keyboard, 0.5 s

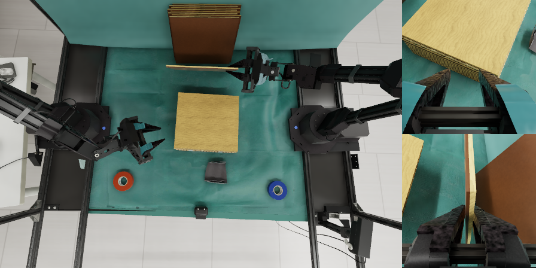R 118 651 355, -89 38 25, 5 -46 89, 7. L -128 660 113, 79 51 34, 39 2 -92, 37. Camera 794, 2 98 17, 100 -2 0

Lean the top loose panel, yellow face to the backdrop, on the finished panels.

R> d3 r10 w58 k24 j2 x7
